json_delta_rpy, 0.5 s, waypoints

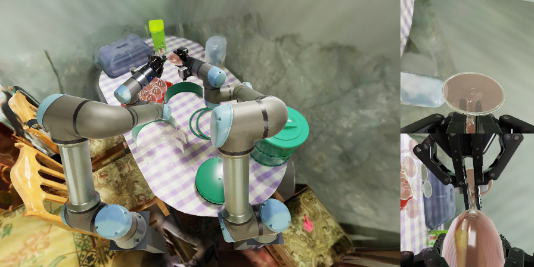R 740 69 370, 76 61 -21, 20 8 98, 62. L 744 135 367, 84 -54 0, 6 10 99, 11. Camera -164 -33 1039, 55 0 -83, -3 -100 -2

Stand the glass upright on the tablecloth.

{"right": {"position": {"x": 0.1, "y": 0.0, "z": -1.2}, "rotation": {"roll": 0.0, "pitch": 0.1, "yaw": 0.0}, "grip": 0.26}, "left": {"position": {"x": -2.2, "y": 1.1, "z": 0.0}, "grip": 0.46}}
